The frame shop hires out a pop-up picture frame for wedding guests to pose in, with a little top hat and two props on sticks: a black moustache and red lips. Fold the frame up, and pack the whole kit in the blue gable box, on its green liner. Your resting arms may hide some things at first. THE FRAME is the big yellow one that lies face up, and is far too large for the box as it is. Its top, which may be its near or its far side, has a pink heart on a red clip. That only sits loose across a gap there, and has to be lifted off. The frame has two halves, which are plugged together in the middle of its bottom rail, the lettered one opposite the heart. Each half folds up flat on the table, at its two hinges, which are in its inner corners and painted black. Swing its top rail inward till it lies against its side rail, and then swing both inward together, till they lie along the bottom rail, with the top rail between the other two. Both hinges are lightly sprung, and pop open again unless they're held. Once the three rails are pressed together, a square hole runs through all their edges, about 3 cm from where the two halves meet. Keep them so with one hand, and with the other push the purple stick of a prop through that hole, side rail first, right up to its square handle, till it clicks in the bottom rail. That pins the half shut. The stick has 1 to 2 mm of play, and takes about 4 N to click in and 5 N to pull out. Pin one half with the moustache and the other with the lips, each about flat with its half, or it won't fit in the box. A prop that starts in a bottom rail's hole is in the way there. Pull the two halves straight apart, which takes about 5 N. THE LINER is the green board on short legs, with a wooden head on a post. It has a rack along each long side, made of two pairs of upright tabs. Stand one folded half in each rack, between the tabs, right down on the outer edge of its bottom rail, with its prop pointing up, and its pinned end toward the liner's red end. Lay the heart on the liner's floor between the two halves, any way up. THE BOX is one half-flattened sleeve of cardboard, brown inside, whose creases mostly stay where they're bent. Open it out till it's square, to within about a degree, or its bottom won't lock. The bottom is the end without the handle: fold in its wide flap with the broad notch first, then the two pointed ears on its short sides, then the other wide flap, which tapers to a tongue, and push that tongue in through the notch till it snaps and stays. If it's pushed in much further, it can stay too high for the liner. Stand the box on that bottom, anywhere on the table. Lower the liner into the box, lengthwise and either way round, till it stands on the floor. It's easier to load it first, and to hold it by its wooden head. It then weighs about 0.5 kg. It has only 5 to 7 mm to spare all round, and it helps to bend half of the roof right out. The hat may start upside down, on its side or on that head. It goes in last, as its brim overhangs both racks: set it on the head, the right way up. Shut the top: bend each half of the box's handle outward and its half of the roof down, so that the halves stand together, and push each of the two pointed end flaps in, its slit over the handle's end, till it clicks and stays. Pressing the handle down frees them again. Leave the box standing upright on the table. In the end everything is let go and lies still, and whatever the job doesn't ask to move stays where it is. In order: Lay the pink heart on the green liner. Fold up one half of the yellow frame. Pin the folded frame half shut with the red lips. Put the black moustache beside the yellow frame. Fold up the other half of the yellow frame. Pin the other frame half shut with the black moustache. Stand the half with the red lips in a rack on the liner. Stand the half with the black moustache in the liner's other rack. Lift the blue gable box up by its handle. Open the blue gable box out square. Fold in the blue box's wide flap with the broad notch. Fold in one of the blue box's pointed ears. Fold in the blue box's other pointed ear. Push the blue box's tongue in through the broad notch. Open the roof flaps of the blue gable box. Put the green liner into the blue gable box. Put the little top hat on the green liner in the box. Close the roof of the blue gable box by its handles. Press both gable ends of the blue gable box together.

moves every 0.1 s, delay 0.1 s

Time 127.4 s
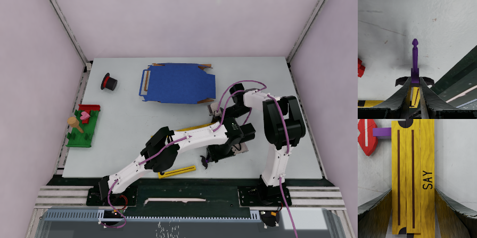C560 R533731368424563482478502598055 L529729328495600497529499404010

L503500496501506500490
L502501497501505500490
L503504497501504500490
L502505497501504500490
L502507497501504501490
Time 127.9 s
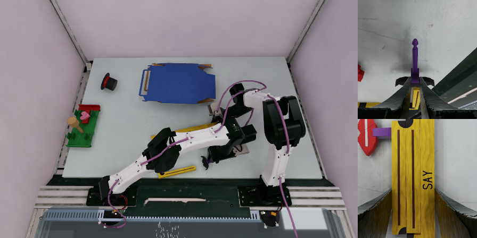C560 R533731368424563482478502598055 L530729328495600497527499404010

L501509496501504501490
L501506497501504501490
L501504496501504500490
L502501497501504500490
L502500497501504500490
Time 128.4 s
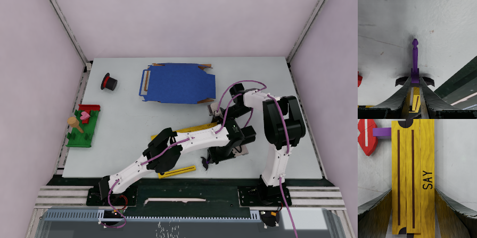C560 R533731368424563482478502598055 L530732328494600497527499404010

L502498497501504500490
L502498497501504500490
L502498497501504500490
L502498497501504500490
L502498497501504500490
L502498497501504500490
L502498498501503500490
L501498500
